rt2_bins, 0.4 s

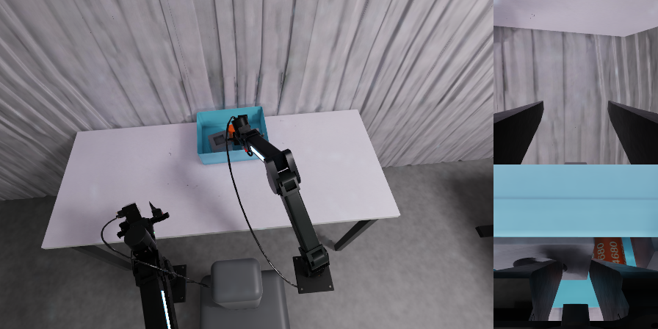R 599 -49 84, 65 4 -76, -6 100 1, 26. L 224 332 204, 91 33 -26, -34 94 0, 64. Camera -150 -35 1072, 52 -2 -86, -7 -100 -2

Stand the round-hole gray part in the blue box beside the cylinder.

0 128 128 128 127 127 128 130 128 128 128 128 128 128 60
